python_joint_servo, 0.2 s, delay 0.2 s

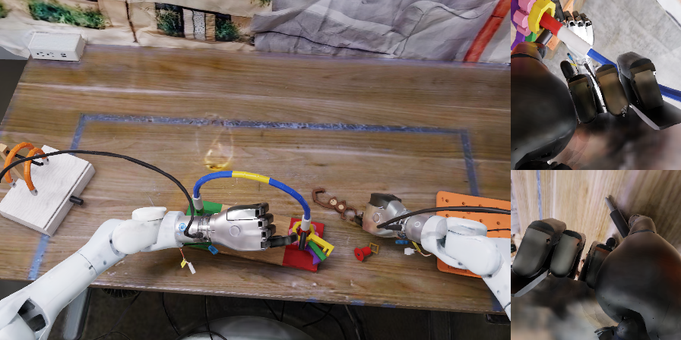R joints -50 -63 -21 -99 -94 37 -9, 528 -290 12, 45 -21 -87, -43 -90 0, 33, tips -2 -140 244, -2 -185 245, 9 -146 145, 33 -145 138, 48 -147 128. L joints 34 42 50 -88 98 -27 57, 419 -67 123, 38 -73 -57, -6 -64 77, 26, tips -36 151 231, -35 185 230, -13 155 133, 7 158 128, 24 168 121. Camera -8 -32 1105, 51 4 -86, 8 -100 0
right.servo_j([-0.865, -1.107, -0.369, -1.728, -1.641, 0.637, -0.151])
right.gripper.move(0.033)
right.move_thumb(-0.002, -0.140, 0.244)
right.move_index(-0.002, -0.185, 0.245)
right.move_middle(0.009, -0.146, 0.145)
right.move_ring(0.033, -0.145, 0.138)
right.move_little(0.048, -0.147, 0.128)
left.servo_j([0.591, 0.731, 0.865, -1.530, 1.707, -0.479, 1.000])
left.gripper.move(0.026)
left.move_thumb(-0.036, 0.151, 0.231)
left.move_index(-0.035, 0.185, 0.230)
left.move_middle(-0.013, 0.155, 0.133)
left.move_ring(0.007, 0.158, 0.128)
left.move_little(0.024, 0.168, 0.121)

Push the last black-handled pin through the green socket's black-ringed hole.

right.servo_j([-0.856, -1.102, -0.375, -1.725, -1.642, 0.643, -0.143])
right.gripper.move(0.032)
left.gripper.move(0.029)
left.move_thumb(-0.036, 0.152, 0.231)
